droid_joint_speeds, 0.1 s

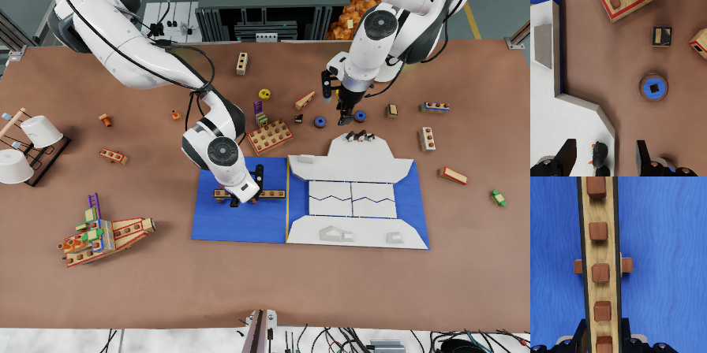R joints 23 48 19 -79 -18 124 -42, 583 -83 61, 0 -1 -100, 100 -2 0, 32. L joints -14 -14 -24 -150 -6 137 58, 336 274 173, 0 0 -100, -100 1 0, 58. Camera 826 30 936, -33 -2 -94, 0 100 -2

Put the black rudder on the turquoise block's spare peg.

[-0.01, -0.20, -0.03, -0.14, 0.11, -0.07, 0.65, 1.00, 0.01, -0.01, -0.04, -0.11, -0.29, 0.18, -0.78, 0.35]
